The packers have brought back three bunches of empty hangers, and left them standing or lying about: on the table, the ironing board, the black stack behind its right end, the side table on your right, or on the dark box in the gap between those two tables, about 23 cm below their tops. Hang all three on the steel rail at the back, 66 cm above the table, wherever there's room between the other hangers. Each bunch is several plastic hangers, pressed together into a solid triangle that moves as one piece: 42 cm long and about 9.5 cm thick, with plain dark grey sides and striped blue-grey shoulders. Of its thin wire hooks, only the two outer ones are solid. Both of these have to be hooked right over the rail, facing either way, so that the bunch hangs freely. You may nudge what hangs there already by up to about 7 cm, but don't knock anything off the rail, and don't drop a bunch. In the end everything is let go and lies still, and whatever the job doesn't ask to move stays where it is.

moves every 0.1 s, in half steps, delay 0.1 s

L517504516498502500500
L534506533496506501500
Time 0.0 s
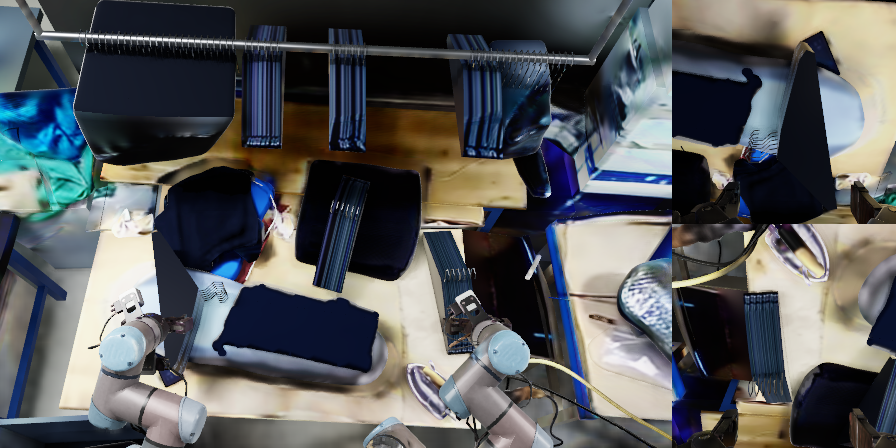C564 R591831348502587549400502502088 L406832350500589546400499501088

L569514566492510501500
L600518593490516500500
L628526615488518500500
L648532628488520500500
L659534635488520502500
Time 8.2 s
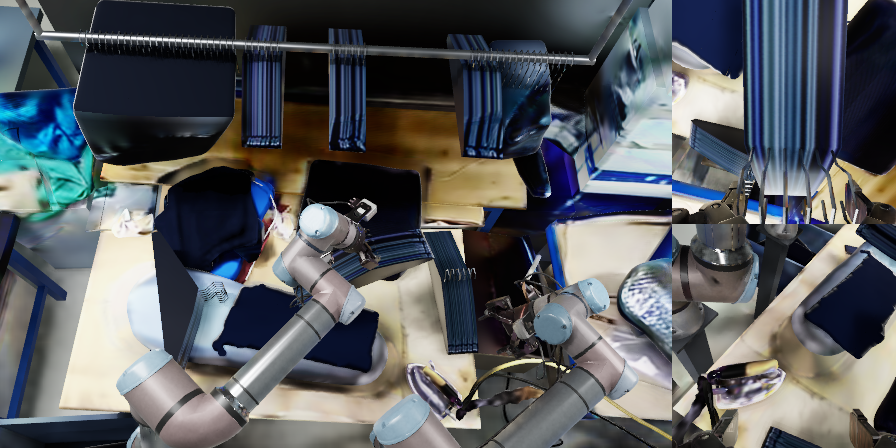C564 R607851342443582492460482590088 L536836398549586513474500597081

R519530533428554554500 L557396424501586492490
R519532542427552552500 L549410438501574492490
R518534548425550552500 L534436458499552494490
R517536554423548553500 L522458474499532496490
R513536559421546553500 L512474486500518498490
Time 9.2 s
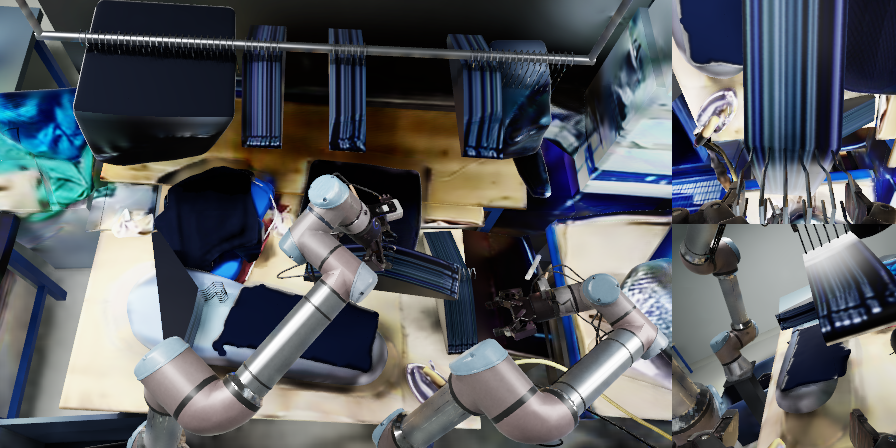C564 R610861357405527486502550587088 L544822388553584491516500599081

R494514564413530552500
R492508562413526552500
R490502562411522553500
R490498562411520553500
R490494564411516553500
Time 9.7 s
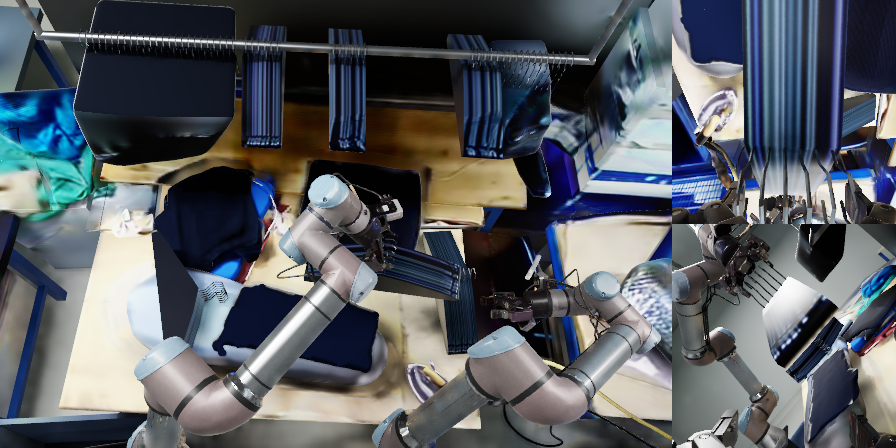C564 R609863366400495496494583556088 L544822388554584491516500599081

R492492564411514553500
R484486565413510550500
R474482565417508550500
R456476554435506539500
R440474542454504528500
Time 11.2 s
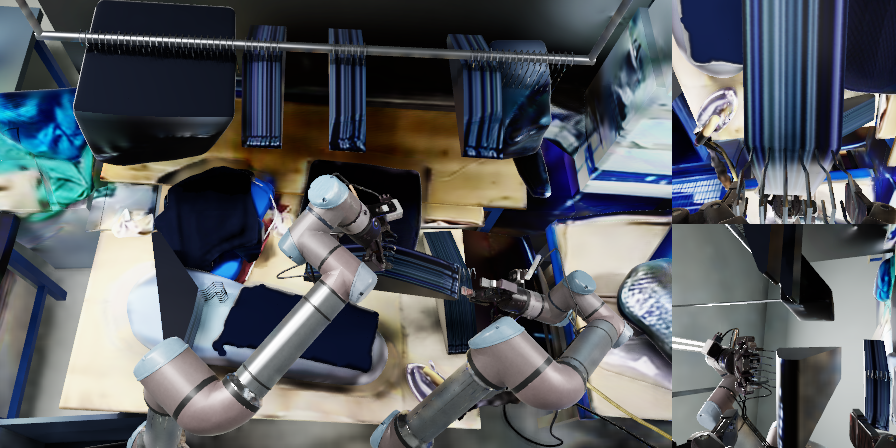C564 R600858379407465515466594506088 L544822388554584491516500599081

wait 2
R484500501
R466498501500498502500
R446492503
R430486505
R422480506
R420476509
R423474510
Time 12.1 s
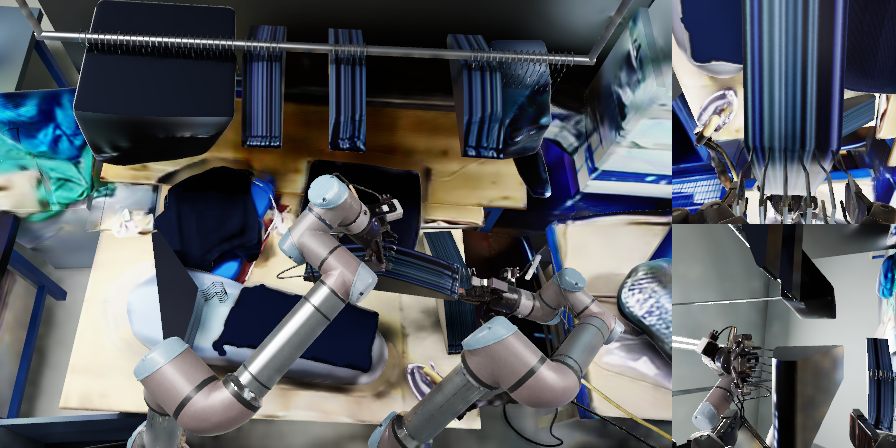C564 R591856379407465514465594506088 L544822388554584491516500599081

R429474509
R447482509
R464488506
R480494503500500500460
R490496502500500500460
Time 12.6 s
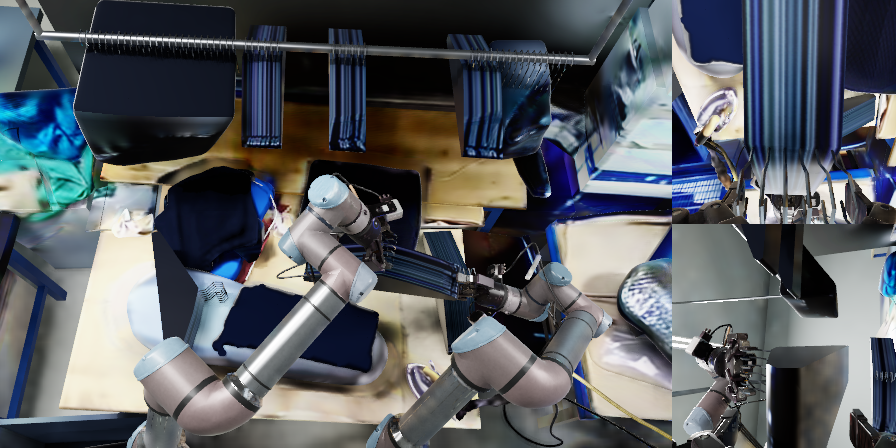C564 R582853381408465514465594506088 L544822388554584491516500599081

R494498501500500500460
hold
R500500500500500500460
R502502500500500500460
R502502500500500500460
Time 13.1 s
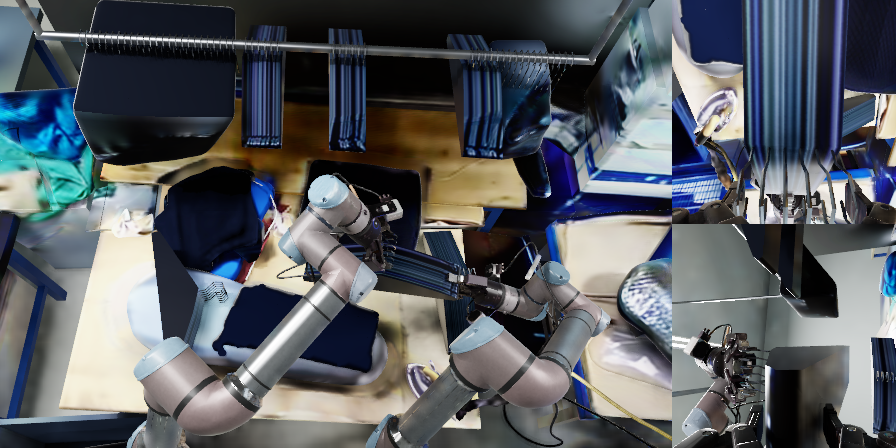C564 R581853381407465514465594506046 L544822388554584491516500599081

R502502500500500500460
R502500500500500500460
R502500500500500500460
R502500500500500500460
hold
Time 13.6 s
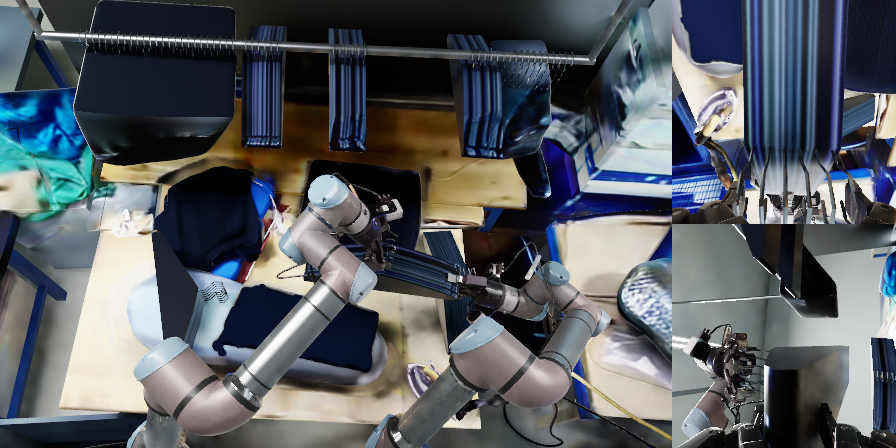C564 R582853381407465514465594506045 L544822388554584491516500599081

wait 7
L500500500500500500514
L500500500500500500507
L500500500500500500507
L500500500500500500507
L498500500500500500507
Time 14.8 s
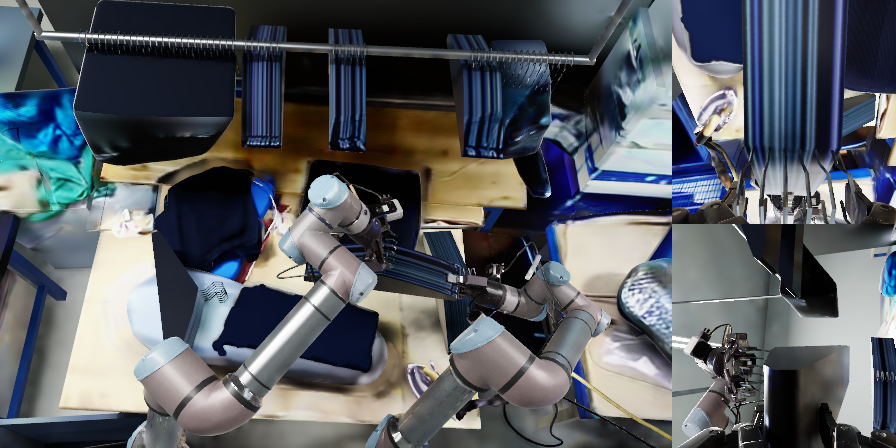C564 R582853381408465514465594506045 L544822388554584491516500599088

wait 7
L488478502
L474458504
R492484491496502490490 L439440512504502501500
R487468484495506479490 L406426519508504501500
R475436470491512457490 L363444528517510503500
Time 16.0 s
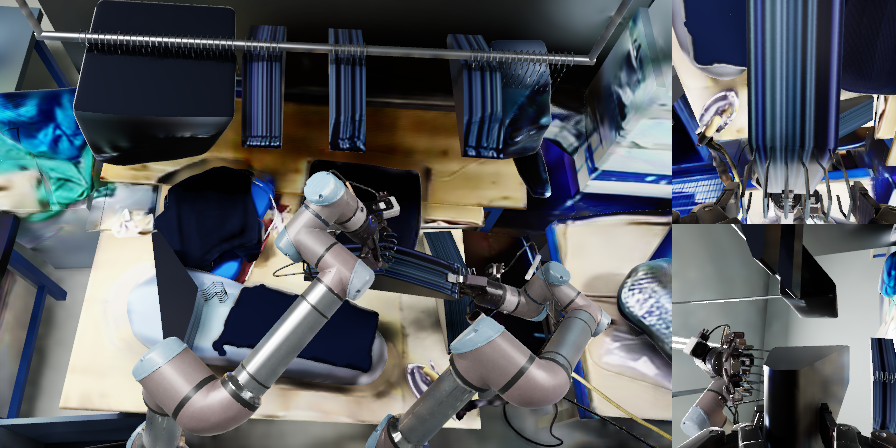C564 R581852381407467515467594505045 L539817389553584491516500599087

R465410459486518439490 L331464535525514504500
R465392457482524428490 L306490531532520507500
R467382461479528422490 L291510525536524508500
R478382475478532423490 L287526508536530510500
R490384487478534427490 L284536494538536512500
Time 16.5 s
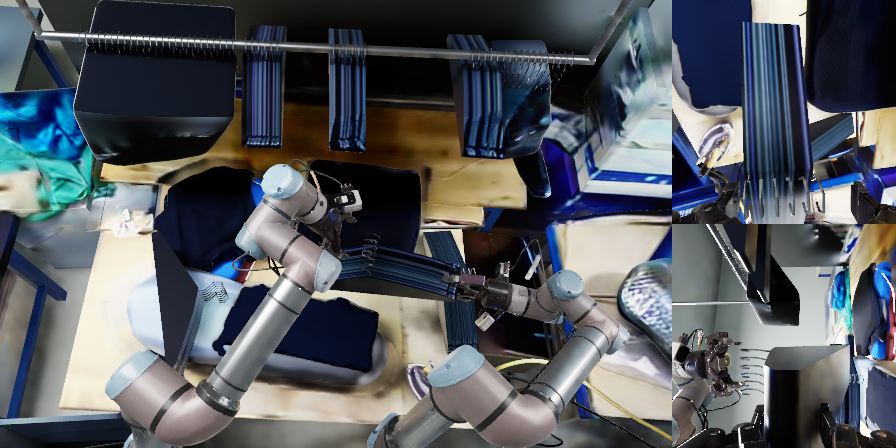C564 R576836375404505527505600497045 L509814393550587500528484595087

R501392508477538433490 L289550471539544516500
R512398522476540439490 L294560452540550520500
R521408541478542449490 L303572430540558522500
R527414556479544455490 L312580415539564526500
R527426569482544462490 L319586403539568526500
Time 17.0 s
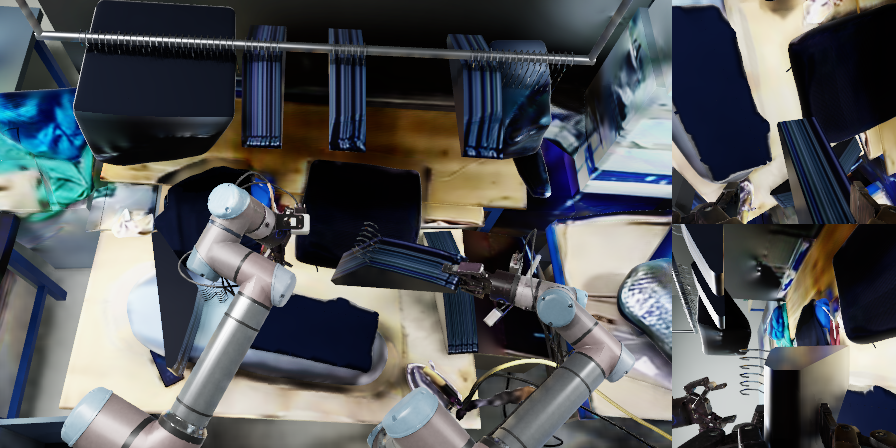C564 R578822379418538542533592481044 L478823385542591506554470579087

R529434578485546470490 L323590397539572528500
R524444585488548478490 L323590397537572529500
R518452588491548483490 L322588397537572529500
R508462588494548491490 L318586401537568531500
R500468587497548496490 L315582404537566531500
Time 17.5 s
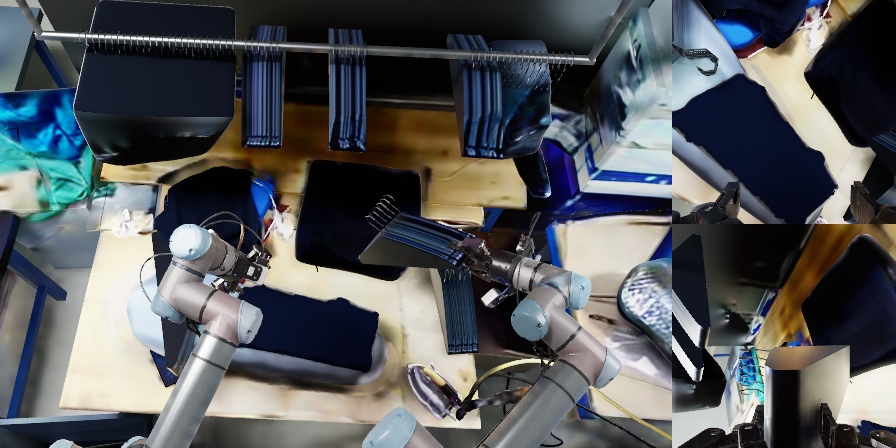C564 R582815391435551557538586466044 L451836370531594511582468547087

R491476582500546500490 L313580406538562532500
R484480577505546503490 L311578407538560532500
R477486574507544505490 L313576406538558534500
R471488570511544506490 L315576404536556537500
R466490568513542508490 L318580399537558541500
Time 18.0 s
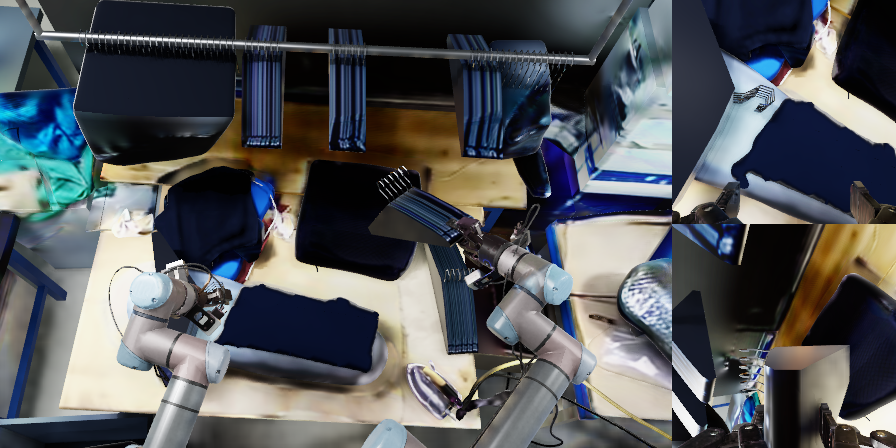C564 R580813403449550570529587459044 L426846357521596520596476516087

R462492565518542509490 L322584397536558545500
R458496565520542511490 L347602407529552542500
R456496566524542512490 L373620417524546537500
R454496566530544513490 L414626443516532526500
R452496568535544515490 L445624462509520517500
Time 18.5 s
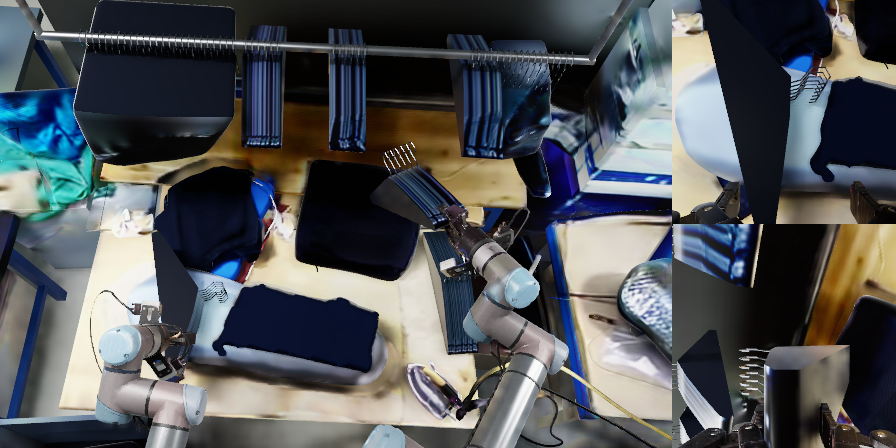C564 R575812413464541584516591463044 L402861343508594532599496486087

R455496572543544515490 L471592480506512509500
R457494576547544515490 L484562490503506506500
R467492582555542514490 L493534495
R473490587561540513490 L496518499
R489486593569538511490 L498508500
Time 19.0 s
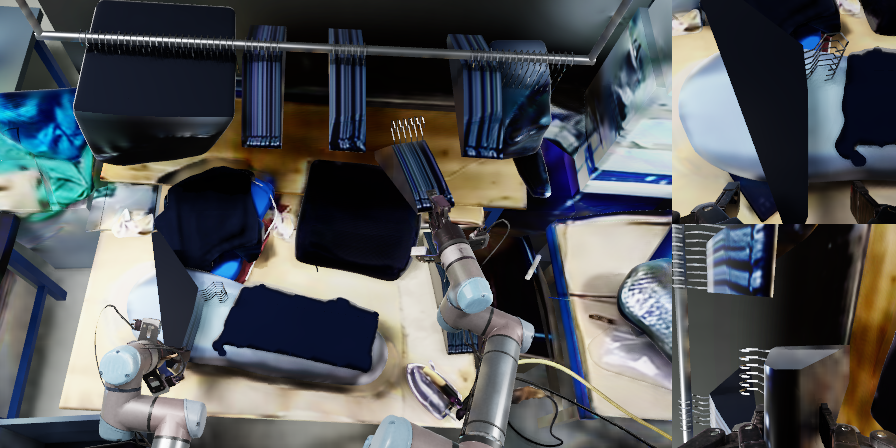C564 R569812427485515598503599486044 L399873341506594534598500481087

R500484599575536510490
R508482588568530507490
R512486577559526505490
R510490551541516504490
R507494531527510502490
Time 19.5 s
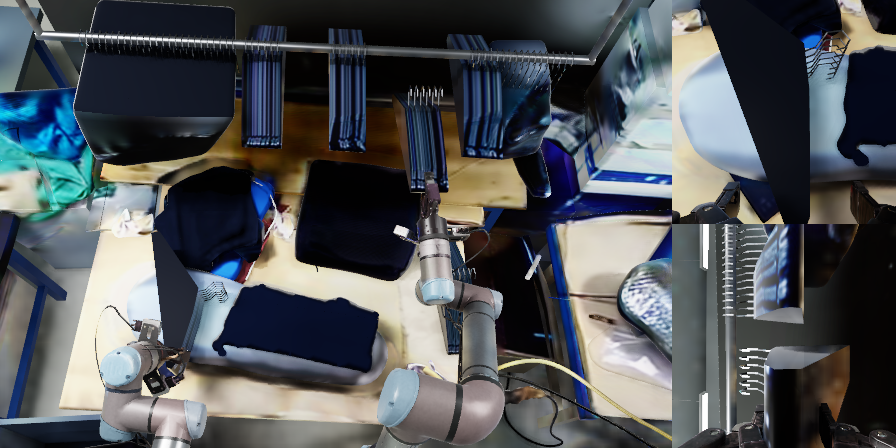C564 R570810440500483598500598517044 L398873341506594534598501481087

R504496515514506502490
R501496506508502501490
hold
hold
hold
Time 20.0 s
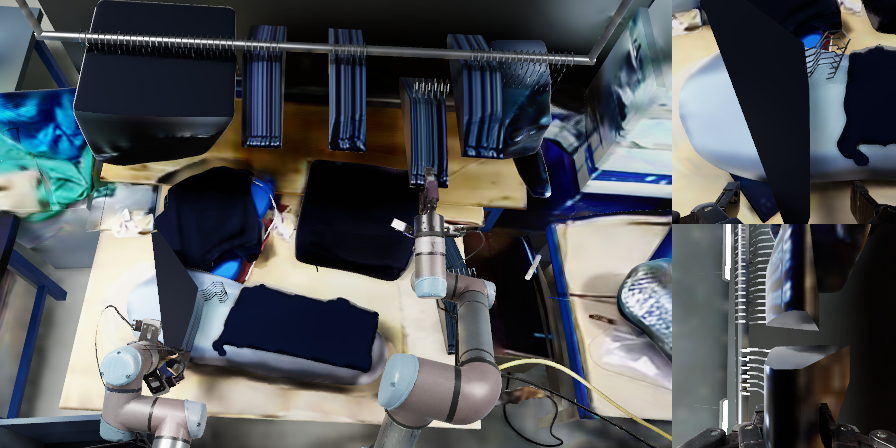C564 R570810441501478598500598522044 L398873341506594534598501481087

hold
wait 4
R509500521
R519500544
R530500572
R539502595
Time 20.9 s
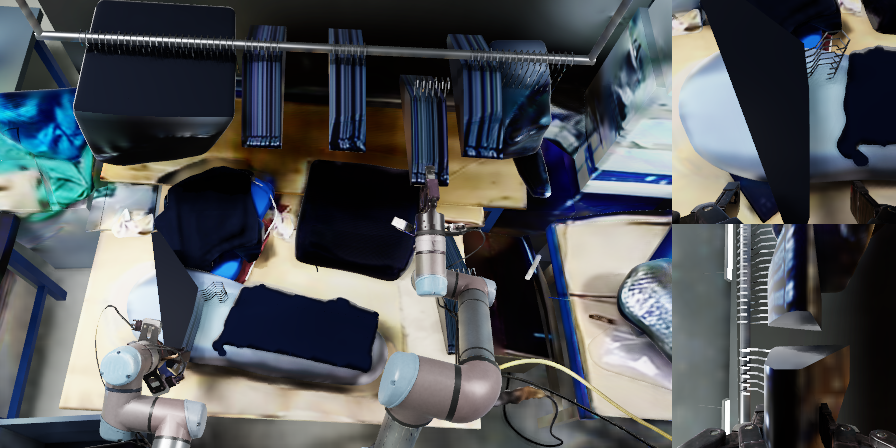C564 R571809444501477597500597523044 L398873341506594534598500481087

R535500608
R530498613
R521488608
R514480601
R510462586
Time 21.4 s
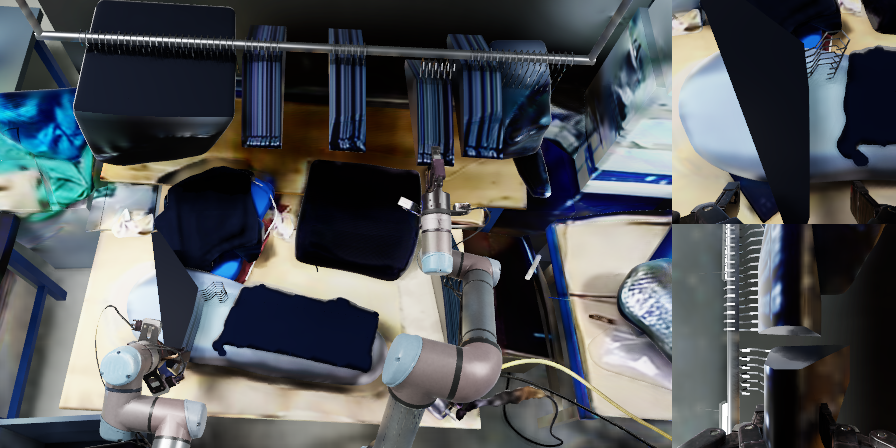C564 R576808460501477597500597523044 L399873341506594534598500481087

R505448572
R505438554
R503432542
R502430526
R500430514500502502490
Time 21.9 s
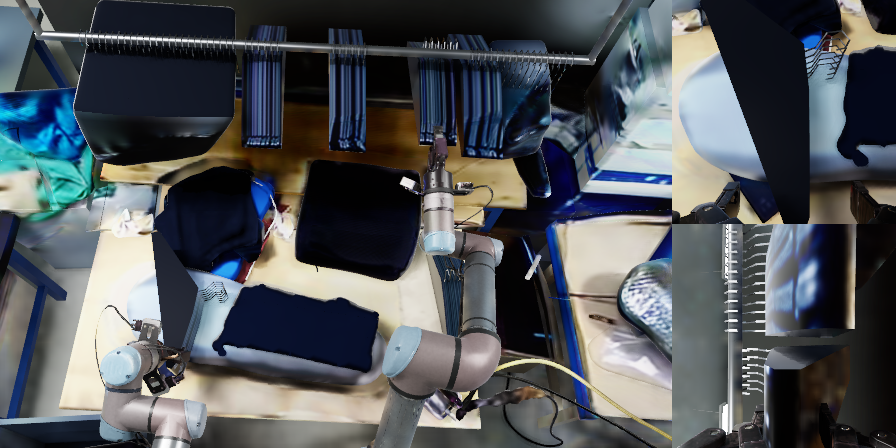C564 R576799469501477597500597523044 L399873341506594534598500481087

R499442496
R499450478504502501490
R499466466
R498484460506500499490
R498504462508500499490
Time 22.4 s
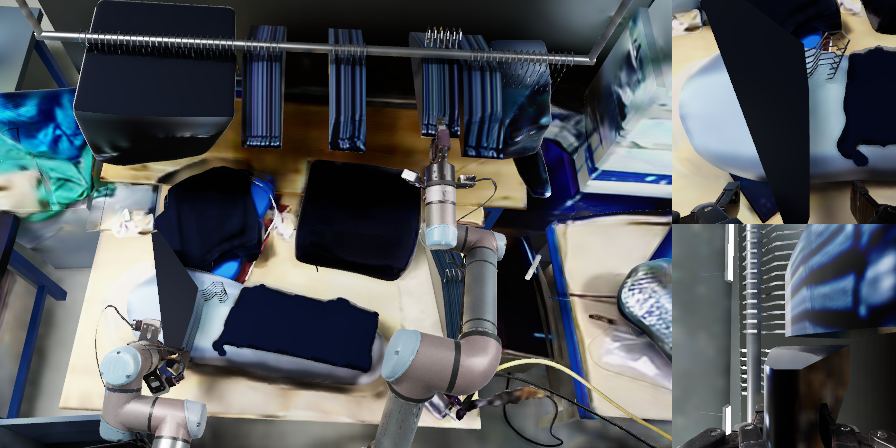C564 R576793467502476597499597524044 L399873341506594534598500481087

R499514466508500499490
R498524474510500498490
R499528480510500500490
R500532486512500500490
R501536492512500500490
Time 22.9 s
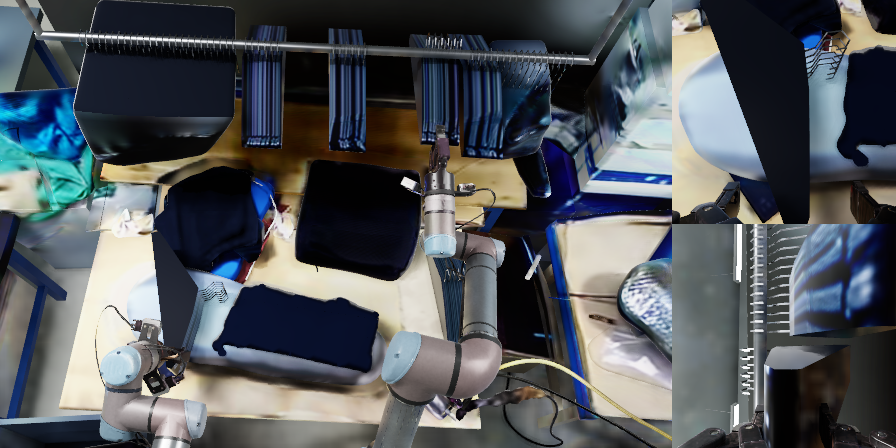C564 R576795463502472596500596528044 L399873341506594534598500481087

R502536498512500500490
R502536502512500500490
R501534504512500500490
R501534508512500500490
R502532510512500498490
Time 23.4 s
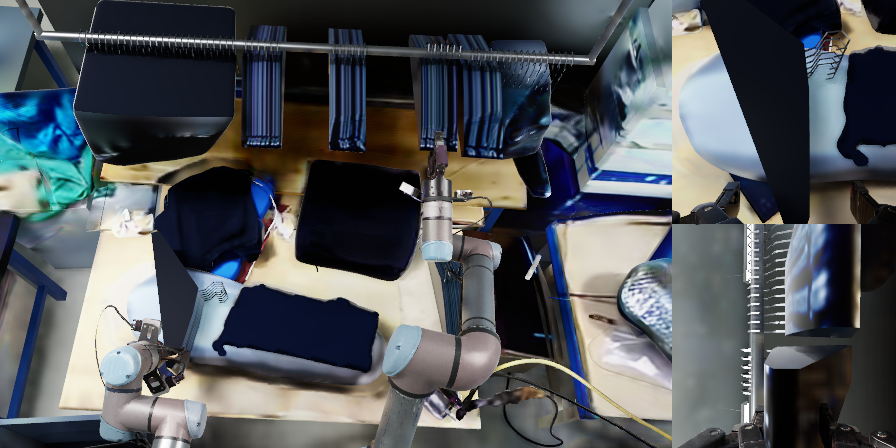C564 R576800463502466594500594534044 L399873341506594534598500481087

R500532510512500498490
R499524508510500498490
R499518506506500499490
R499512504
R500506502
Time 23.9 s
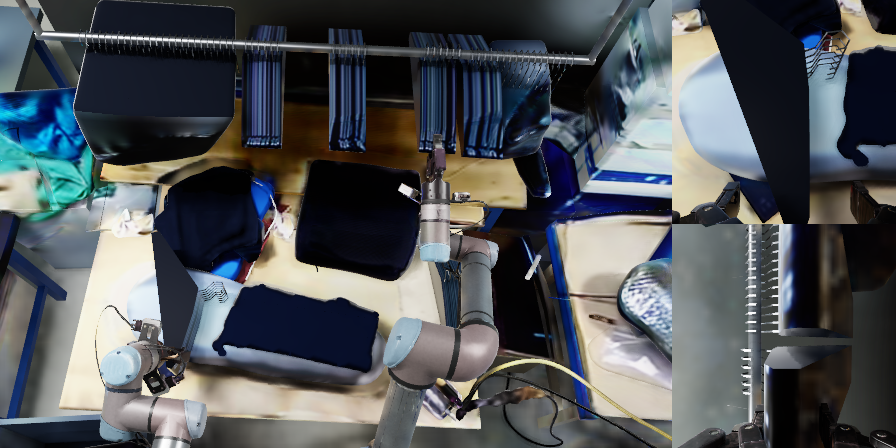C564 R576804464501461592500592539044 L399873341506594534598500481087

R500504502
hold
hold
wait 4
R500500500500500500540 L500516500
R500500500500500500540 L498532498
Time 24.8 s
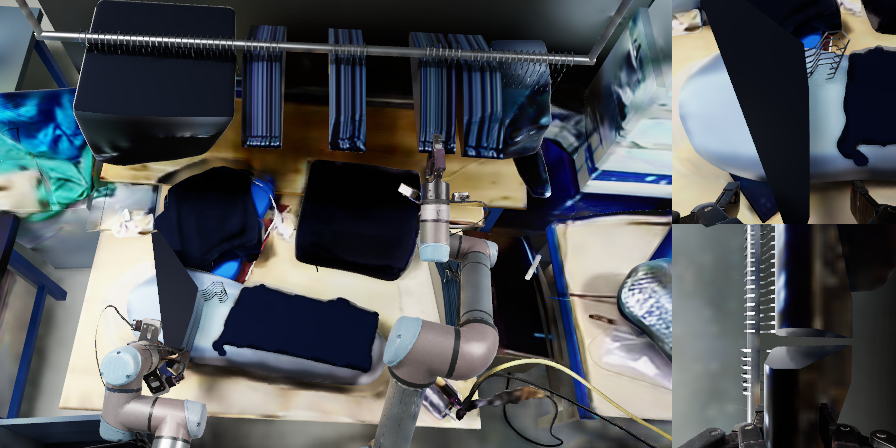C564 R576804464501461592500592539044 L398873341506594534598500481087

R500500500500500500540 L498554498
R500500500500500500540 L498568498
R500500500500500500540 L498580500
R500500500500500500529 L498586500
R500500500500500500515 L500584500
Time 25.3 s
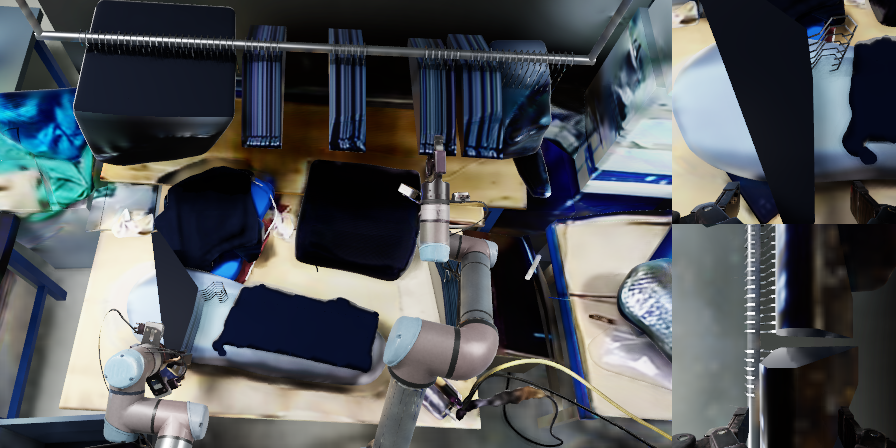C564 R576804464501461592500592539085 L398883341506594534598501481087

L500580500
R499508480 L500560500
R498516462 L500540500
R499530431 L500522500
R499536405 L500512500
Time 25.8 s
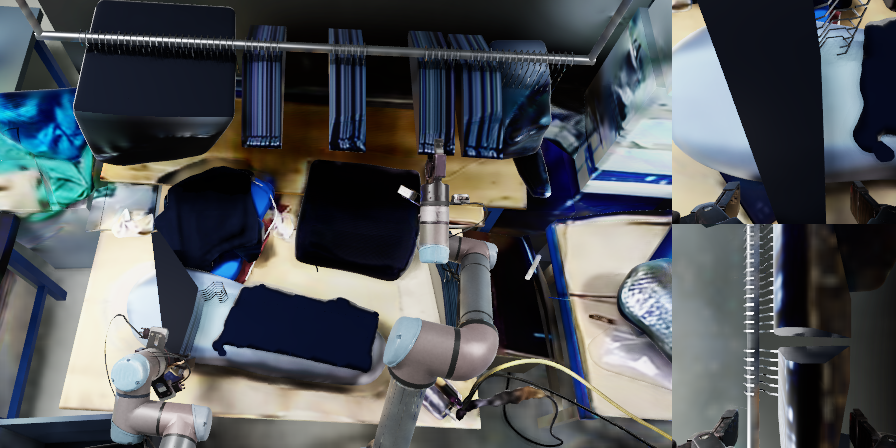C564 R576806462501461592500592539088 L398891341506594534598501481087

R498540401 L500506500
R499538403
R499528427 L500500500500500500460
R500518451 L500498500500500500460
R500508472 L500498500500500500460
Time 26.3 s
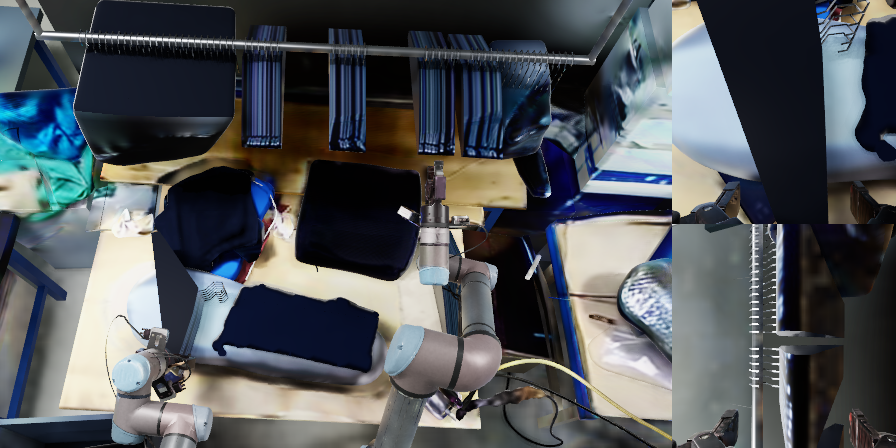C564 R576811448501461592500592539088 L398892341506594534598501481083

R500504486
R501500492 L500498500500500500460
R499500496 L500498500500500500460
L500498500500500500460
L500498500500500500460
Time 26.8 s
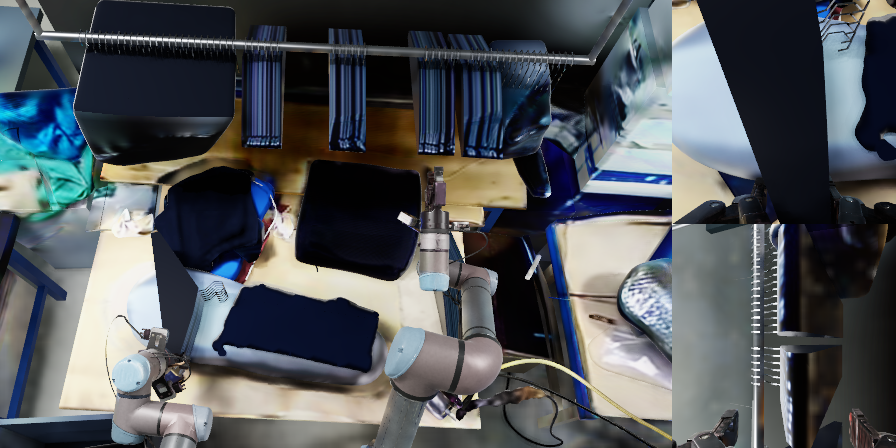C564 R576812447501461592500592539088 L398892341506594534598500481046

L500498502500500502460
L500498502502500502460
L500498502502500500460
hold
hold
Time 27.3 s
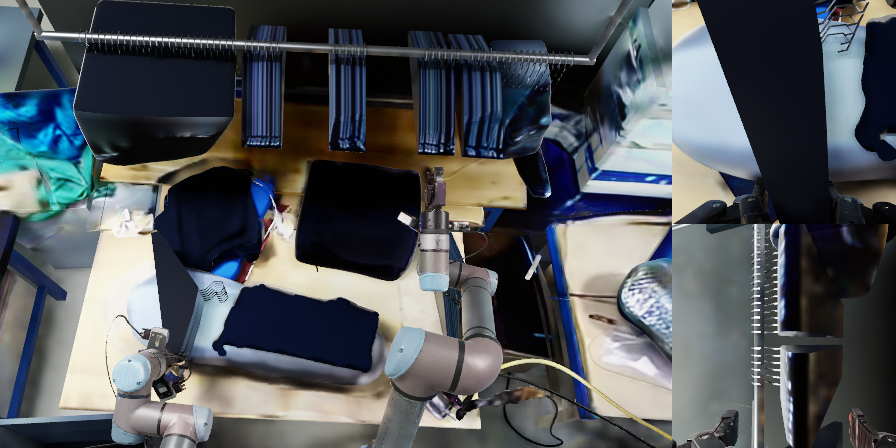C564 R576811447501461592500592539088 L398892341506594534598501481046

hold
hold
hold
hold
hold
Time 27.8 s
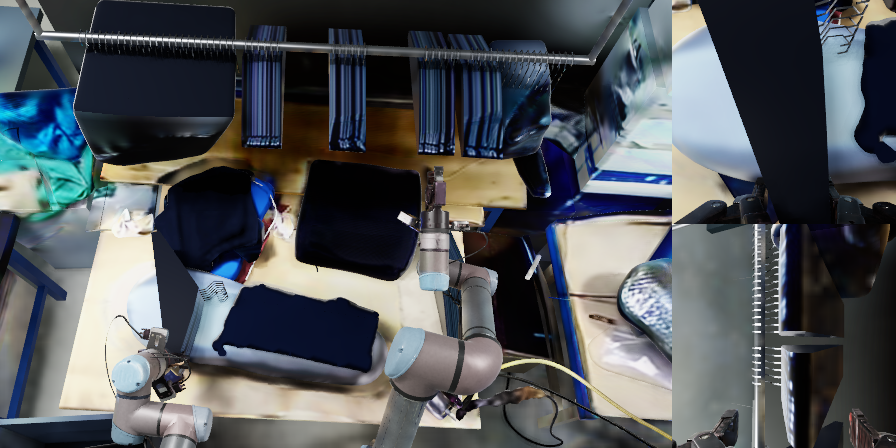C564 R576812447501461592500592539088 L398892341506594535598500481046

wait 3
L500476502
L501452508502500500490
L503408516506500499490
L504372526508500501490
L505346532510500498490
L506332538512500498490
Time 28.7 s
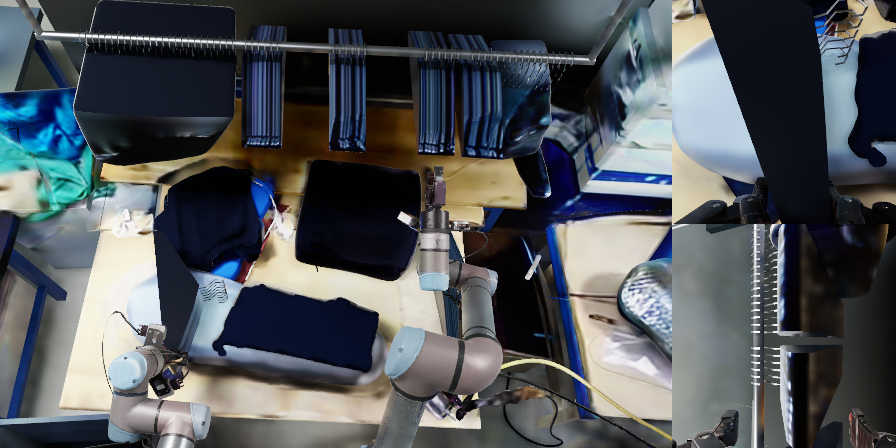C564 R576812447501461592500592539088 L399881343506593536598501481046

L507326543512498498490
L510324549514498498490
L511326557514498498490
L512328565514500498490
L514332575514500498490
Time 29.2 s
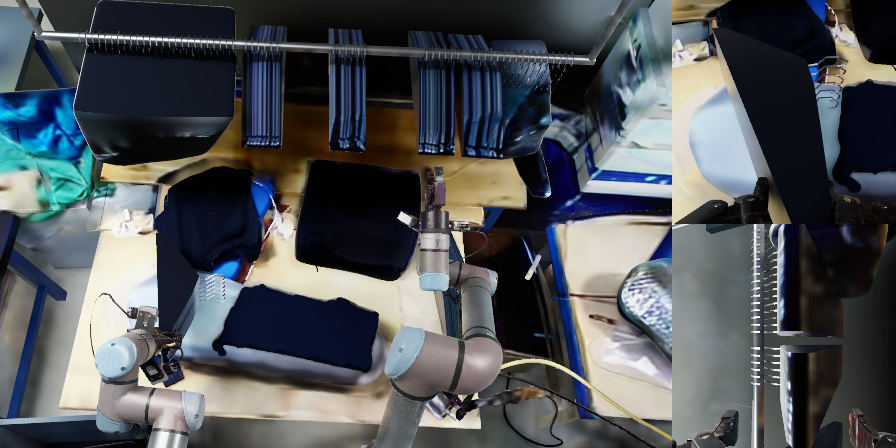C564 R576812447501461592500592539088 L400853351507591542598501481044

L515336583514500498490
L517342593514500498490
L518348602516500497490
L522358614516500497490
L523366622516500497490
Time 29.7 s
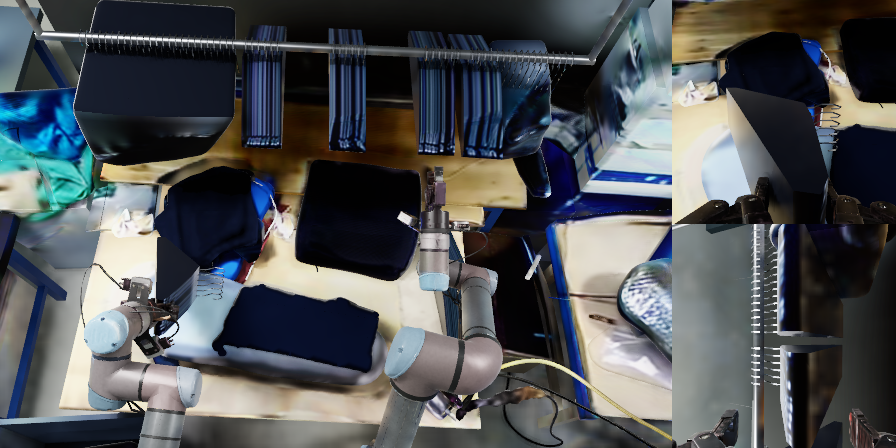C564 R576812447501461592500592539088 L402833363508588547598501481044

L523364616514500498490
L519358606514500498490
L514362577510498498490
L508368551508498499490
L505402530
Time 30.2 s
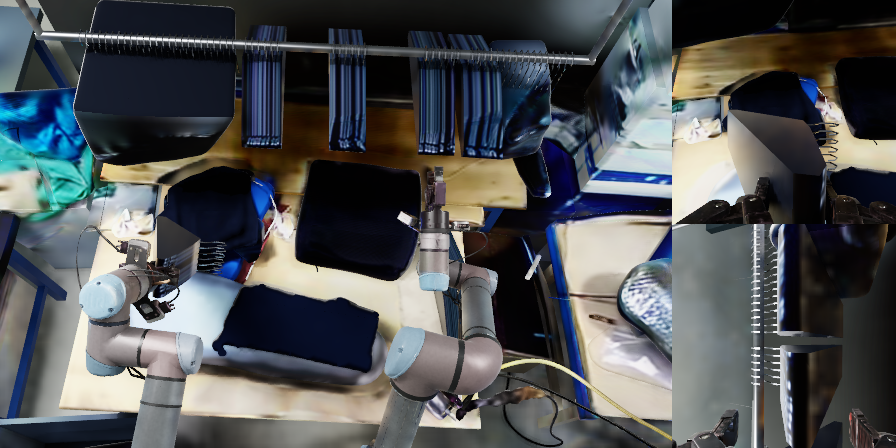C564 R576812447501461592500592539088 L405813378509584553598501481043

L502434514
L501460506
L500478502
L500486502
L500492502
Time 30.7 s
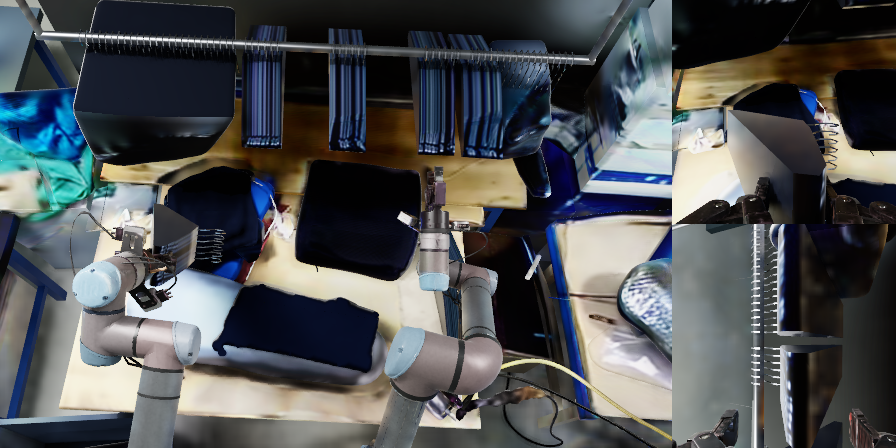C564 R576812447501461592500592539088 L406805380509584554598501482043

L500494502
hold
hold
hold
hold
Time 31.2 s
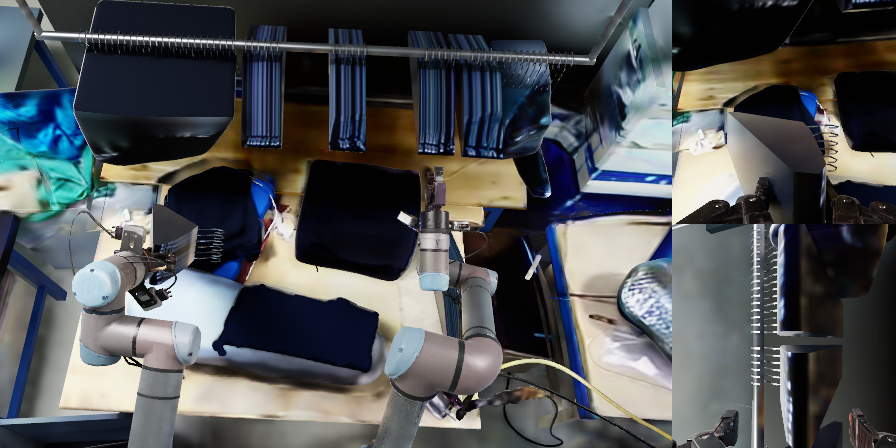C564 R576812447501461592500592539088 L406804380509584554598501482043

hold
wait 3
R499504494497504492500 L510492498493498493490
R498510490493506483500 L520480497486494488490
R497524478486512464500 L544458495472488474490
R495536468481516446500 L564436494461482462490
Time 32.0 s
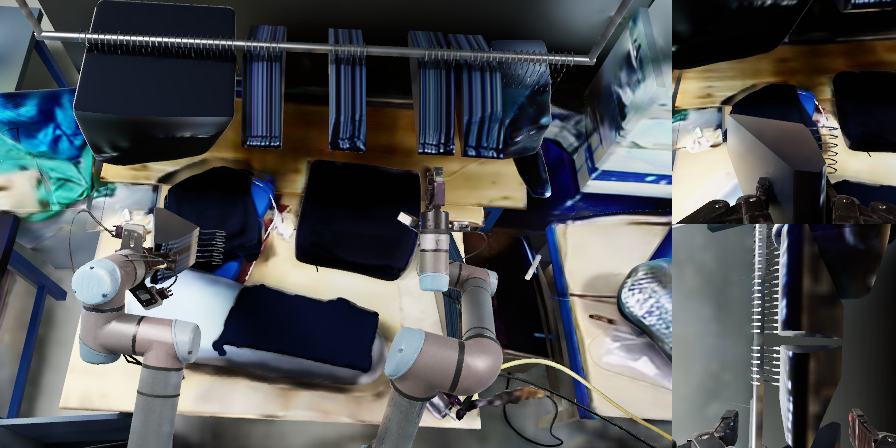C564 R575812446501462593505593537088 L407803380511585551599497483043

R494546460475520429500 L582422493455474446490
R492554453471522418500 L594412493451468437490
R490558451469522410500 L602412494454462428490
R490560449469520406500 L604414493457458424490
R490562449468516404500 L605422495465452421490
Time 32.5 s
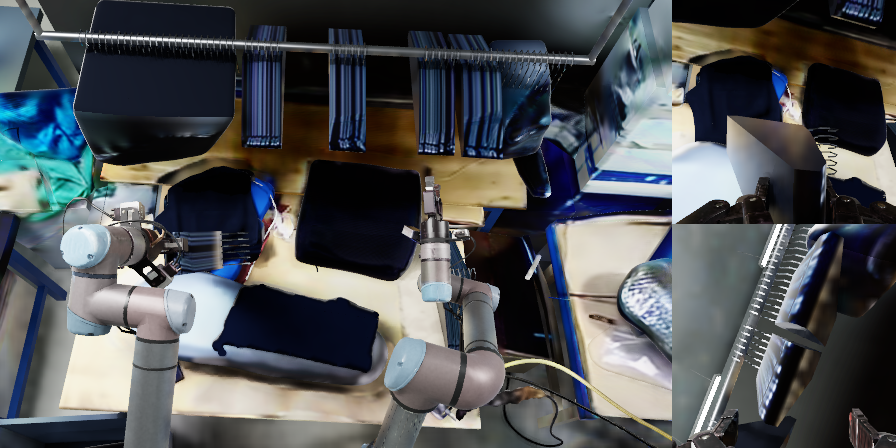C564 R574819440499476597545587522088 L421791380532588534594465502043

R490562451468512402500 L605430497471448420490
R491558455470510401500 L605446499479446418490
R491556459470506401500 L604458502485442421490
R494552464470502401500 L599480500494444426490
R495550470470500400500 L595498499499444433490
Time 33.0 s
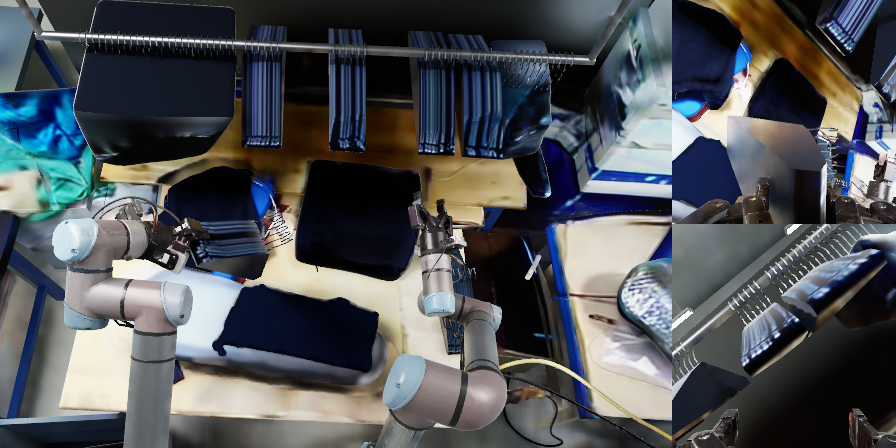C564 R573828433497493600583555507088 L436783380556574538567433532043

R498546476472496399500 L591522498509446444490
R501544482472494399500 L589540498514448451490
R504538487472490401500 L587566496522448460490
R507536491472486401500 L586586494527448465490
R507532495472482401500 L588604490531450467490
